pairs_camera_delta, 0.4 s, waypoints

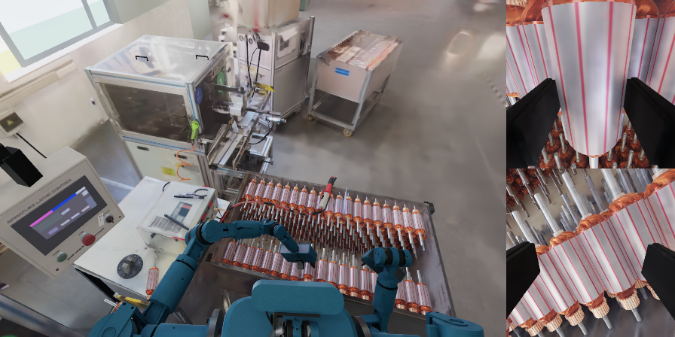R 518 445 1134, 3 48 88, 71 61 -35, 72. L 257 451 1217, 50 66 56, -83 18 54, 46. Camera 1202, -2 -70 -71

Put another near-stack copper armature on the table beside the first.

R: position x=+0 y=+0 z=+0 | L: position x=-44 y=-82 z=-92 rotation rx=+1.5 ry=-7.4 rz=-2.5 grip=-46
